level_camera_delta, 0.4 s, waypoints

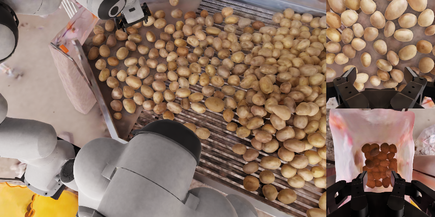R -199 1007 30, 20 97 -14, -16 -11 -98, 45. L -117 812 686, 6 99 16, -91 12 -39, 85. Camera 995, 0 93 36, 100 0 0

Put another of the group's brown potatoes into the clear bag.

R551373564510509505518 L503500499498502498500
